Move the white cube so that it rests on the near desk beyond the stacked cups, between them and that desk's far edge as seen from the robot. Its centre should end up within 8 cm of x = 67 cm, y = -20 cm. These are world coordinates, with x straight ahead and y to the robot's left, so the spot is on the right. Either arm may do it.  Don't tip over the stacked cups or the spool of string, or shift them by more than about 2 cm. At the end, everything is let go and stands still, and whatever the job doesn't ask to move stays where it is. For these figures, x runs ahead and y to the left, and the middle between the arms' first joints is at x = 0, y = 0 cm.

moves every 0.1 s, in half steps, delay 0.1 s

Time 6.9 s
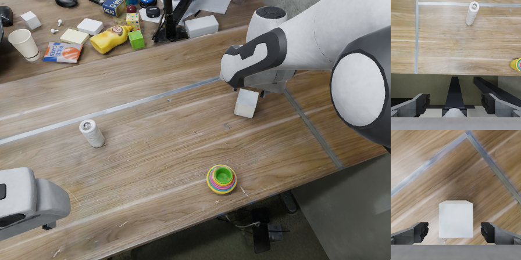C559 R544666387500600500596500470078e561546293 L428616269502600498593499536078e468528163

R500518504
R501518503
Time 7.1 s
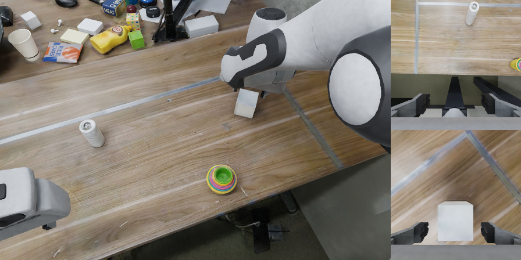C559 R544667388500600500596500470078e561546294 L428616269502600498593499536078e468528163

R501518503
R501516503
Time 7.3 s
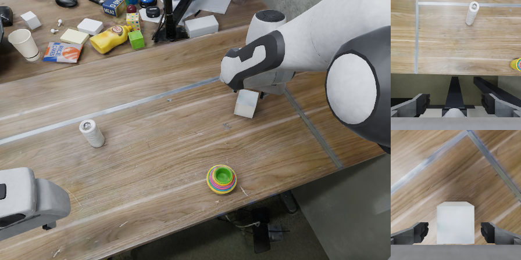C559 R544669388500600500596500470078e561547295 L428616269502600498593499536078e468528163

R499518502
R499518502
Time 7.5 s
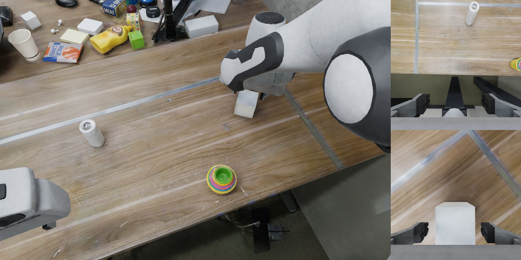C559 R545670388500600500596500470078e561548296 L428616269502600498593499536078e468528163

R500516500
R500518500
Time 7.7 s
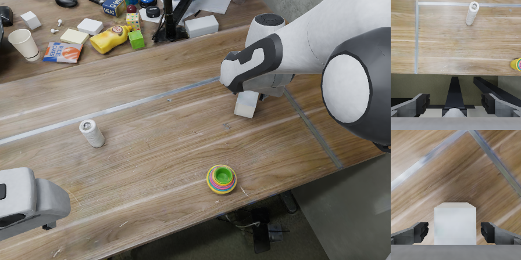C559 R545671388500600500596500470078e561548296 L428616269502600498593499536078e468528163

R500518500
R500516500
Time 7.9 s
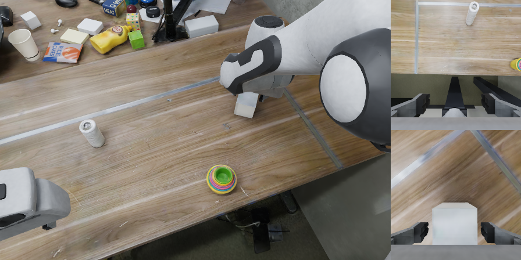C559 R545673388500600500596500470078e561549297 L428616269502600498593499536078e468528163

R500516500
R500516500
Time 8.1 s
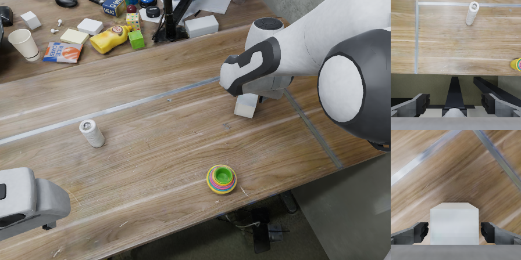C559 R545674388500600500596500470078e561550297 L428616269502600498593499536078e468528163

R500516500
R498516499
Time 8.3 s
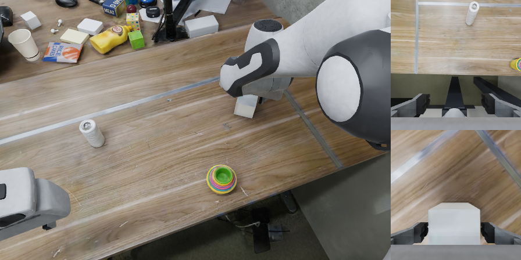C559 R545675387500600500596500470078e561550298 L428616269502600498593499536078e468528163

R498518499
R498516499
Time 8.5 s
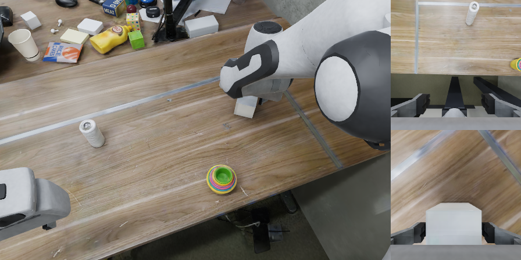C559 R545677387500600500596500470078e560551298 L428616269502600498593499536078e468528163

R498516499
R498516499
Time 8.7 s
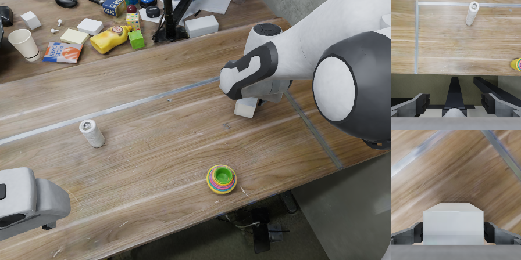C559 R545678387500600500596500470078e560552299 L428616269502600498593499536078e468528163

R497512501
R497510501
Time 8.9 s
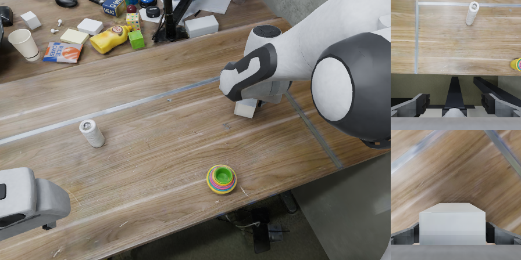C559 R545679387500600500596500470078e560552299 L428616269502600498593499536078e468528163

R497506501500498500495
R497502501500498500495
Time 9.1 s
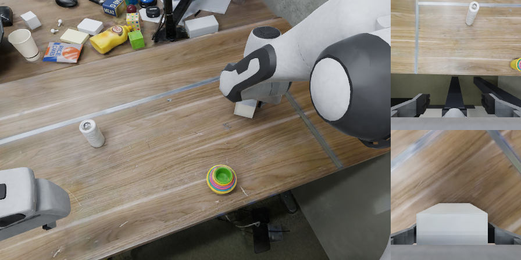C559 R545680387500600500596500470077e560553300 L428616269502600498593499536078e468528163

R497500501500498500491
R497500501500498500491
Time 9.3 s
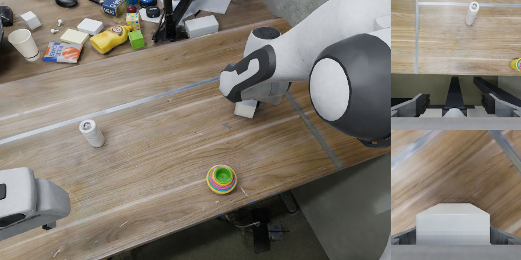C559 R545680387500600500596500470069e560553300 L428616269502600498593499536078e468528163

R498500499500498500491
R498500499500500500491
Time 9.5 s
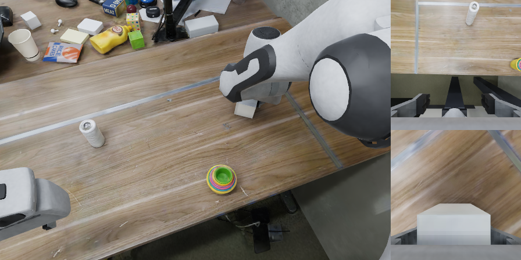C559 R545680387500600500596500470065e560553300 L428616269502600498593499536078e468528163

R498500499500500500495
R498500499500500500495
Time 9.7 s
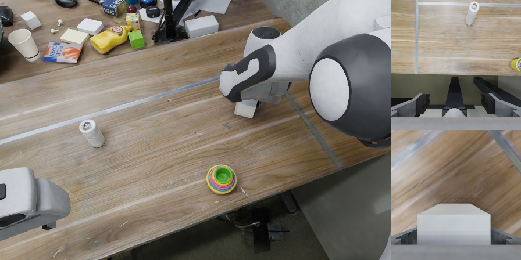C559 R545680387500600500596500470065e560553300 L428616269502600498593499536078e468528163

R498500499500500500495
R498500499500500500506
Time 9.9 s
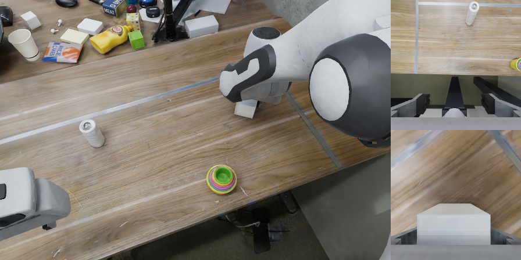C559 R545680387500600500596500470065e560553300 L428616269502600498593499536078e468528163

hold
hold
R498486499500494500500
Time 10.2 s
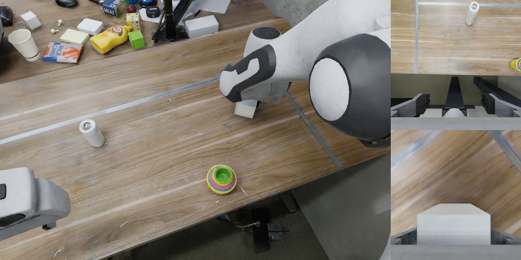C559 R545680387500600500596500471065e560553300 L428616269502600498593499536078e468528163

R496472500500488500500
R483450500500478500500
R470428499500472500500
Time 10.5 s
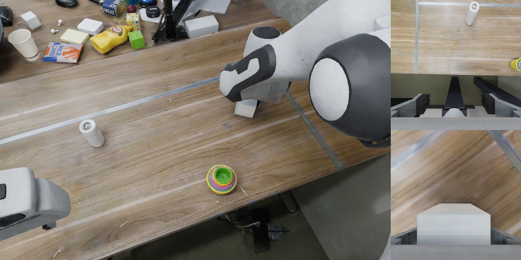C559 R545679388500600501597500474065e560553300 L428616269502600498593499536078e468528163

R444422495498466499500
R426420490496460499500
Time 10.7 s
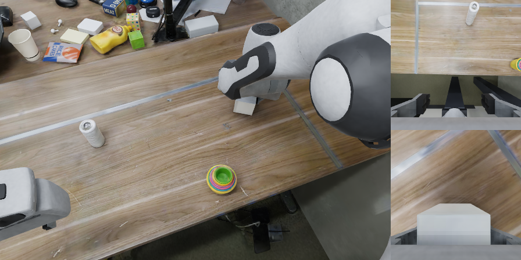C559 R542676389499600501598501481065e560552299 L428616269502600498593499536078e468528163

R430432487497464497500
R423450489498464495500
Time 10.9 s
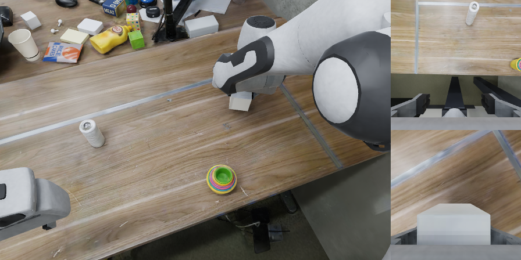C559 R535671389498600501600502491065e559550297 L428616269502600498593499536078e468528163

R420464490498462495500
R430472492498466495500
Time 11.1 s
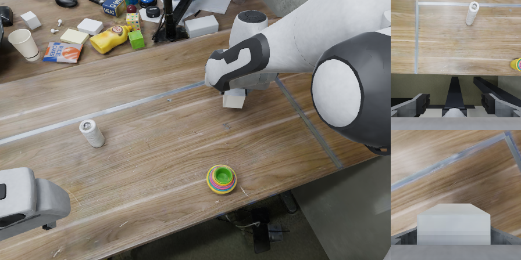C559 R531669389498600501600502497065e558550297 L428616269502600498593499536078e468528163

R425482494498464495500
R421492499500462494500
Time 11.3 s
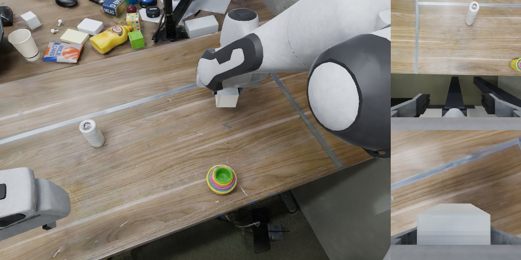C559 R523668388497600500600503507065e556550296 L428616269502600498593499536078e468528163

R431500500500466494500
R426518503500464494500
